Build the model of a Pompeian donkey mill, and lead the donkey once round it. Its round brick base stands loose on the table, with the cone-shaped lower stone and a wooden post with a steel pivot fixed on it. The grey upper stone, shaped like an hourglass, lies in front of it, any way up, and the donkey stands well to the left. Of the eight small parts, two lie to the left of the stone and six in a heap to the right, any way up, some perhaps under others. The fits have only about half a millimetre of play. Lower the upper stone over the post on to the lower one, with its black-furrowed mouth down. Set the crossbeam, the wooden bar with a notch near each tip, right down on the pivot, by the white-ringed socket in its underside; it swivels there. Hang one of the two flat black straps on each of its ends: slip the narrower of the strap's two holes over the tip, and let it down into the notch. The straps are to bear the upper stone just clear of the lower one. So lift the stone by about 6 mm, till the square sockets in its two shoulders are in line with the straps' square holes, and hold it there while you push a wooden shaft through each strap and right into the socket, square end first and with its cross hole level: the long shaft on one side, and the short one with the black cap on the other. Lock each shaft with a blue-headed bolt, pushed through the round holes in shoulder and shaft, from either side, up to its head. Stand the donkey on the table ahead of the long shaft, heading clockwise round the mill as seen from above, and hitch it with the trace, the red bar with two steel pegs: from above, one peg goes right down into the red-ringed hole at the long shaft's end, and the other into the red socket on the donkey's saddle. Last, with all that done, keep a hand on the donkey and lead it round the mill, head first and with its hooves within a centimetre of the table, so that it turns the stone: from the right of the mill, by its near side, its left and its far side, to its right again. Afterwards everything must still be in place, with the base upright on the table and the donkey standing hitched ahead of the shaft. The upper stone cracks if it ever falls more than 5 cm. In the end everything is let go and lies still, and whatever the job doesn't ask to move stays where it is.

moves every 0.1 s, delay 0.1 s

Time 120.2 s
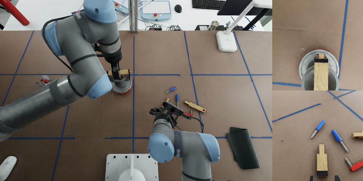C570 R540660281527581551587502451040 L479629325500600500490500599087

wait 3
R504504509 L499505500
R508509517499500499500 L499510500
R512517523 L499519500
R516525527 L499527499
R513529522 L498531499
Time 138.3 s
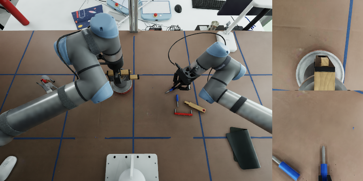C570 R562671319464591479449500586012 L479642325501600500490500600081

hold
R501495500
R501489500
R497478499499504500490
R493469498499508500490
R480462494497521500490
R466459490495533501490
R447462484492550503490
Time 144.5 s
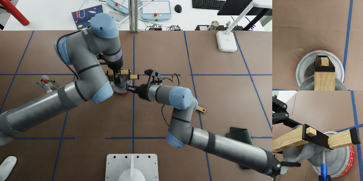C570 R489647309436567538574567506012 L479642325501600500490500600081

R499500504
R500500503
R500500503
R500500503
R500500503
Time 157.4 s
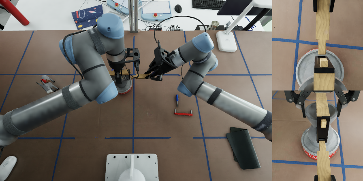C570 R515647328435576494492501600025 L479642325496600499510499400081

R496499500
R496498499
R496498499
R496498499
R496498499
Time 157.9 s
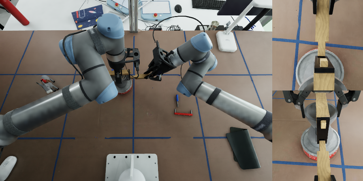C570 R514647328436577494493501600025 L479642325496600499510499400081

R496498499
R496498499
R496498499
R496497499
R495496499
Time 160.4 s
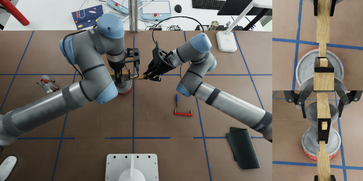C570 R514647328436576494492501600025 L479642325496600499510500400081

R502499502
R502499501
hold
hold
hold
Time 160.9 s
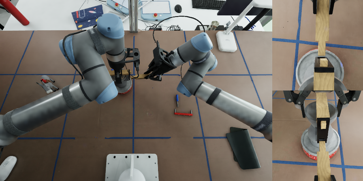C570 R515647328436576495492501600025 L479642325496600499510499400081

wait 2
R499502500500501501490
R499503500500500503490
R499505500500500505490
R499507500500500507490
R498505499500500506490
R498503499500500504490
R498502498
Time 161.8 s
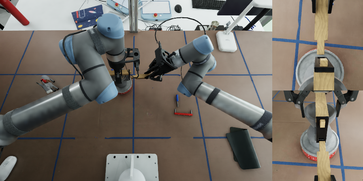C570 R515648329432573495493500600025 L479642325496600499510499400081

R498502498
R498501499
R498501499
R498501499
hold
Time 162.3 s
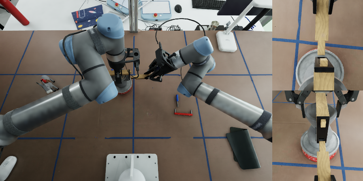C570 R515648328431572495493500600025 L479642325496600499510499400081

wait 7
R499499500
R498499500
R498499500
R498499500
R497499500
R496500500
R496500500
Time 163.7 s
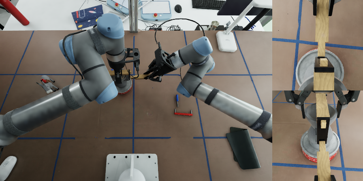C570 R514648328431572495493500600025 L479642325496600499510499400081

R496500499
R497501500
R498501499
R497500499
R497500499
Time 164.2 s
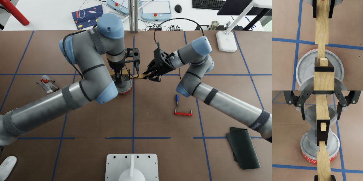C570 R513648328431572495493500600025 L479642325496600499510500400081

R498500499
R498500499
R498500498
R498501499
R498502499
R498501500
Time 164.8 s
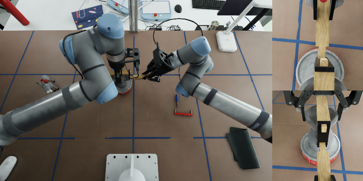C570 R512648328431572495493500600025 L479642325496600499510500400081

R498501501
R498501500
R498500500
R497500499
R496501499
R495500499
R493500499
R500500500
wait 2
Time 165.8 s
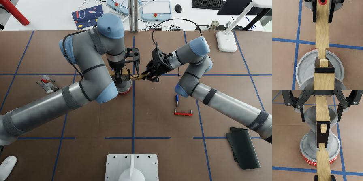C570 R511648328431572495493500600025 L479642325496600499510499400081

R504501501
R504501501
R504502501
R503502501
R501501501
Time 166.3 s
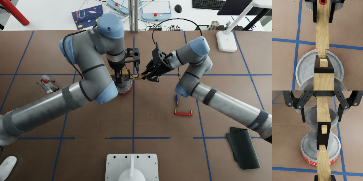C570 R511648328431572495492500600025 L479642325496600499510499400081

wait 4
R498500500
R498500500
R498500500
R498500500
R498500499
R498500499
R498499499
R498499499
R498499499
R499499499
R499499499
R499499498
R499499498
R499499498
R499499498
R499499498
R499499498
R499498498
R499498498
R499498498
R500498499
R500499499
hold
hold
R500500499
hold
R500501498
R500501498
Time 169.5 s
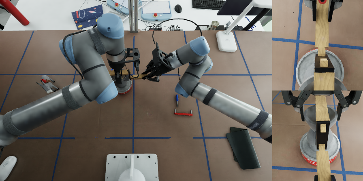C570 R511648328431572495493500600025 L479642325496600499510500400081

R500501497
R500500497
R500500497
R500500497
R500499497
R500499497
R501498498
R501498498
R500498499
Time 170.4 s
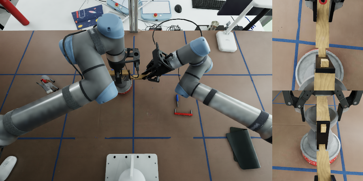C570 R511648328431572495493500600025 L479642325496600499510499400081

R500499500
R500499501
R500499502
R500500503
R499500503
R499500504
R499500504
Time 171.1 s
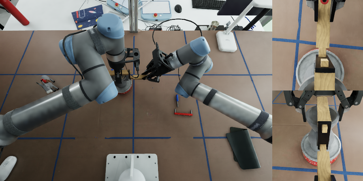C570 R511648327431572495493500600025 L479642325496600499510500400081

R500501504
R500501504
R500501504
R500501504
R500501504
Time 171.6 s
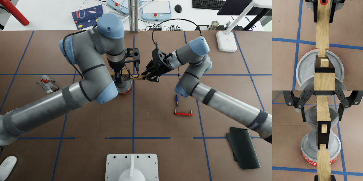C570 R511649328431572494492500600025 L479642325496600499510500400081

R501500500
hold
hold
hold
hold
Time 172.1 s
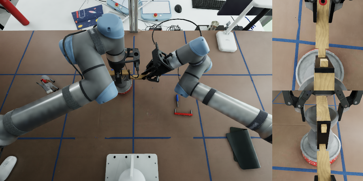C570 R511649328431572495492500600025 L479642325496600499510499400081

R500501499
hold
R498501499
R498501499
hold
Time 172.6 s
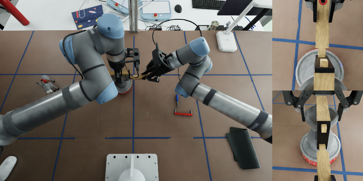C570 R511649328431572495493500600025 L479642325496600499510500400081

hold
hold
R500500500
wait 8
R500499501
R500499501
R500499501
R499499501
R497499501
R496499501
R494499501
R495500500
R495500500
R495501500
R495501499
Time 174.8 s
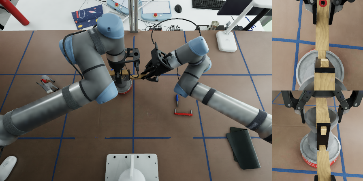C570 R510648328431572495492500600025 L479642325496600499510500400081

R495502499
R495502499
R495502499
R495502499
R495502499
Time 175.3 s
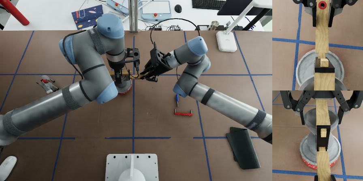C570 R509648328431572495492500600025 L479642325496600499510500400081

R495501499
R495501499
R495502499
R495502499
R496502499
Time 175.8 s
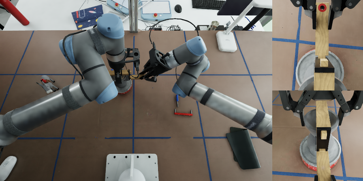C570 R507648328431572495492500600025 L479642325496600499510499400081

R497502499
R498502500
R498502500
R498502500
R499502499
R499502499
R499501499
R498501499
R497501499
R497501499
R497501499
R497501499
R498501499
R498501499
R498501499
R498501499
R498501499
R498501499500500500520
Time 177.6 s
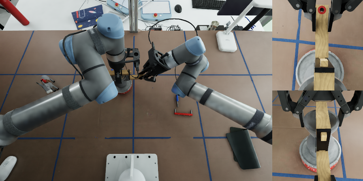C570 R506648328431572495492500600025 L479642325496600499510499400081

R498501499500500500520
R498500499500500500520
R499500499500500500520
R504494499500500500513
R510488499
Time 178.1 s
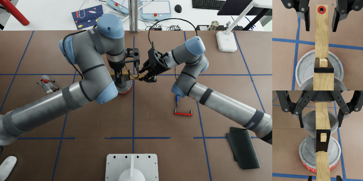C570 R506648328431572495492500600045 L479642325496600499510499400081

R525483497504494496481
R541481497508489493481
R560489491515476486481
R575499485521464480490
R587512477525452476500
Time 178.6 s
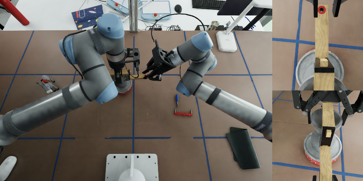C570 R514644327436576493483494598028 L479642325496600499510499400081

R573514478520458479500
R579522472521450477500
R586528469520442476500
R595534466519433474500
R596537467515430474500
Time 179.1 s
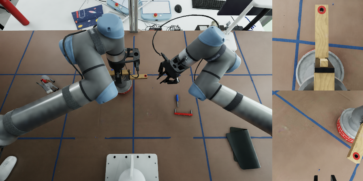C570 R537649320460591488437482576026 L479642325496600499510500400081

R596538468511429474500
R584533474507437478500
R571528480504447481500
R551519486501462487500
R532512491500477492500
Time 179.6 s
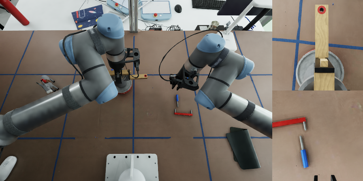C570 R561658313491598484403495523026 L479642325496600499510500400081

R518506494500488496500
R509503497500494498500
R505502498
R503501498
R501501499
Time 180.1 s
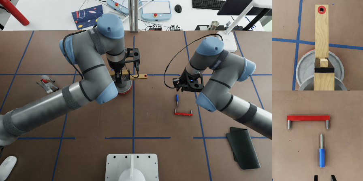C570 R567660312499599484400500508026 L479642325496600499510500400081

hold
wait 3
R499505494
R498509487
R498518482499501500500
R498525479
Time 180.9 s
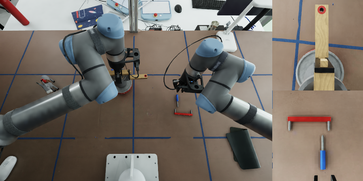C570 R567661310499599484400500507026 L479642325496600499510499400081

R498529483
R500532488
R500526493
R501520497
R501513499
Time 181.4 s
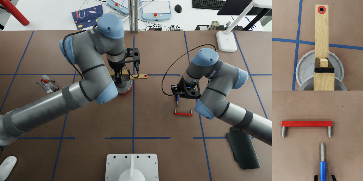C570 R566669306499599483400500508026 L479642325496600499510499400081

R501508500
R501505500
R500503500
R500501500500500500474
R500500500500500500474
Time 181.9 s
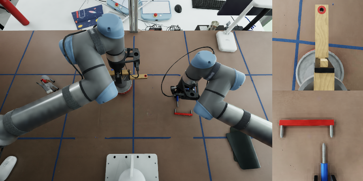C570 R567672305499598483400500508026 L479642325496600499510499400081

R499499500500500500474
hold
R499499500500500500488
R500499500500500500488
R500499500500500500488
hold
R500494500
R500489500
R497479500500504501490
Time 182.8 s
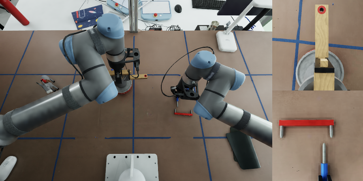C570 R566671305499598483400500508012 L479642325496600499510499400081

R494470500501508501490
R484465499500522502490
R474463498500534504490
R459467497498552506490
R447472496497566508490
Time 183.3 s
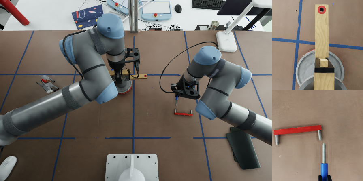C570 R562663305495598484403499523012 L479642325496600499510499400081

R438477495493576510490
R432480494490582512490
R427483492485586514490
R423483492481589516490
R419483492475593518490
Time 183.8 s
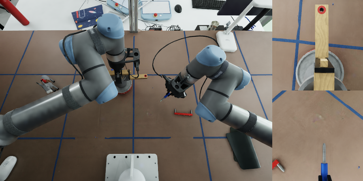C570 R546656303476596489440494580012 L479642325496600499510499400081

R415482492470596520490
R411481491464599522490
R407480490458601525490
R404479490451603527490
R400478489445605530490
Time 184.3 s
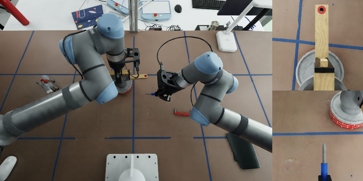C570 R528653302457590496506507600012 L479642325496600499510499400081

R398478490440603532490
R397477491436601535490
R402480495438592534490
R408483500441584533490
R420488505449569529490
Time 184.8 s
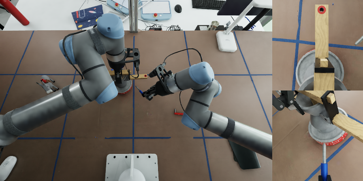C570 R509649300440580503560542568012 L479642325496600499510499400081

R432493510458555524490
R447496512467540519490
R463499512478526513490
R478501509487515508490
R489501505494507504490
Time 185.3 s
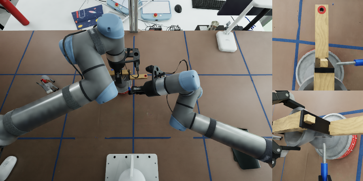C570 R492647303427568510568572513012 L479642325496600499510499400081

R495502503497503502490
R498501501
hold
hold
hold
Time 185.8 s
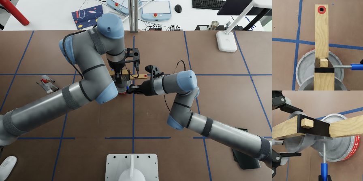C570 R490647304426566510567574507012 L479642325496600499510499400081

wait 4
R500500502
R500500503
R500500504
R500500504
R500500504
R500500504
R500499504
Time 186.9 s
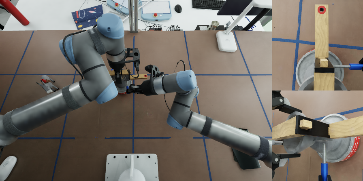C570 R490648304426566510567574507012 L479642325496600499510499400081

R500499504
R500499504
R500499504
R500499504
R500499504
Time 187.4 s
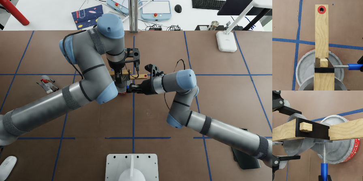C570 R490648305426566510567574507012 L479642325496600499510499400081

R500499504
R500500505
R500500505
R500500505
R500500505
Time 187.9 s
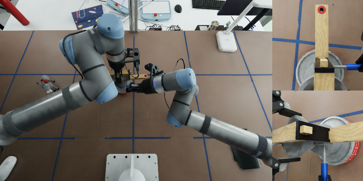C570 R489647306426566510567574507012 L479642325496600499510500400081

R500500505
R500500505
R500500505
R500499504
R500499505
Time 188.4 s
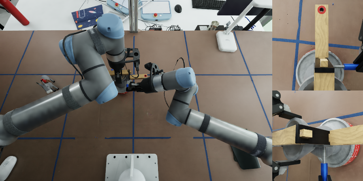C570 R489647307426566510567574507012 L479642325496600499510500400081

R500499505
R500499505
R500499505
R500500505
R500500505
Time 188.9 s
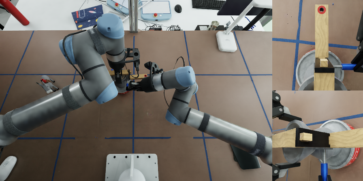C570 R489647309426566510567574507012 L479642325496600499510500400081

R500500505
R500499505
R500499505
R500499505
R500499505
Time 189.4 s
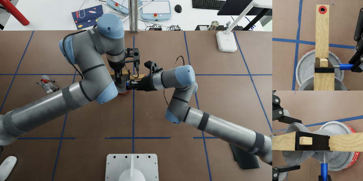C570 R489647310426566510567574507012 L479642325496600499510499400081

R500499505
R500499505
R500500505
R500500505
R500500505
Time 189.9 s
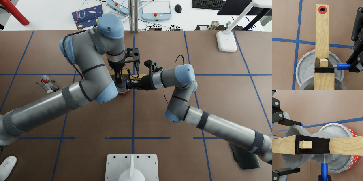C570 R489647311426566510567574507012 L479642325496600499510499400081

R500499505
R500499505
R500499505
R500499504
R500499505
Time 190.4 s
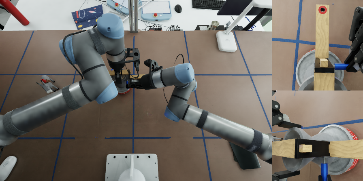C570 R489647312426566510567574507012 L479642325496600499510499400081

R500499505
R500499505
R500500505
R500500505
R500500505
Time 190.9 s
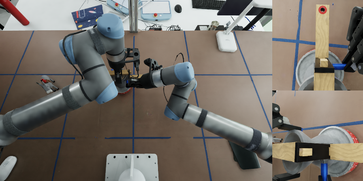C570 R489647313426566510567574507012 L479642325496600499510499400081

R500499505
R500499505
R500499505
R500499505
R500499504
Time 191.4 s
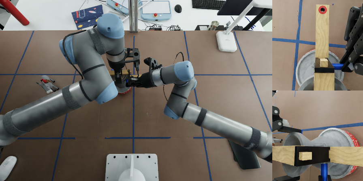C570 R489647314426566510567574507012 L479642325496600499510499400081

R500499503
R501499502
R501499502
R501499502
R501499502
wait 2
R500500502500501500519
R501499501500501500519
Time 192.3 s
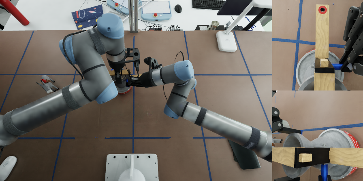C570 R489647315426566510567574507012 L479642325496600499510500400081

R501499501500501500519
R501499501500501500519
R507495495500500500509
R513491491
R529488483503496496495 L500500500500497499490
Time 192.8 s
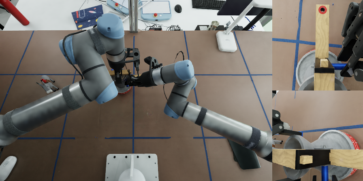C570 R489647315426566511567574507030 L479642325496600499510500400081

R543485477506493493495 L500500500500493499490
R562491469512484487495 L500500500501480498490
R577497464517478481490 L500500501501469497490
R590507459521469476500 L500500501501457496490
R599513456524463471500 L500500502501448496490
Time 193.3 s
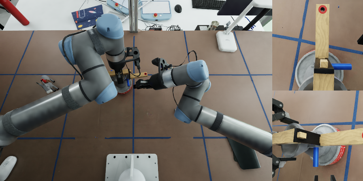C570 R503644308431572509572566520025 L479642325497600499523500403081

R605518455524457469500 L499500502501452497490
R609521454523454468505 L499500502501458498490
R611522453520451468505 L499500502501471499490
R611522453518449468505 L499500501500482499490
R611523452514447469505 L499500501500490500490
